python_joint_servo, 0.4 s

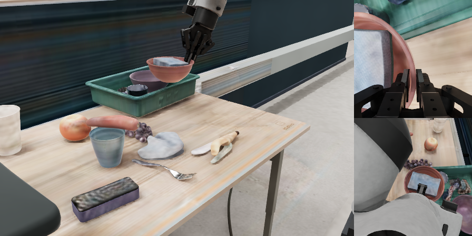R joints -55 36 32 -95 7 124 -54, 628 -240 172, 15 38 -91, -34 -85 -41, 8. Camera 23 597 409, 57 -72 -40, -79 -62 0
arm.servo_j([-0.959, 0.631, 0.567, -1.666, 0.115, 2.165, -0.943])
arm.gripper.move(0.008)

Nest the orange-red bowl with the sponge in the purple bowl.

arm.servo_j([-0.825, 0.720, 0.462, -1.516, 0.128, 2.299, -0.550])
arm.gripper.move(0.000)
